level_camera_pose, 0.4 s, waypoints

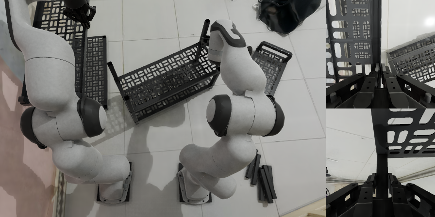R 235 902 744, -37 58 73, -89 0 -45, 21. L -313 659 614, 0 100 -1, 100 0 8, 4. Camera 1190, 1 94 35, 100 -1 0
R559725436463558573411500455021 L422665403500600499600500508004

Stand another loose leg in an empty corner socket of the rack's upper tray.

R558729436463558573411500455000 L422665403500600499600500508000
